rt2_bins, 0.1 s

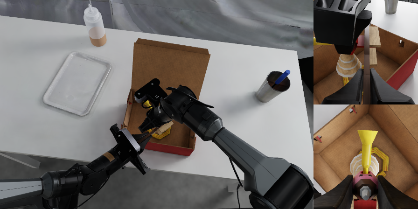R 275 19 168, 22 21 -95, 75 -66 3, 28. L 205 42 152, 71 -58 -40, -68 -72 -15, 7. Camera -2 14 851, 42 2 -91, 14 -99 5

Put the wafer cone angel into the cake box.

0 128 128 128 128 128 128 255 128 128 126 128 128 128 255
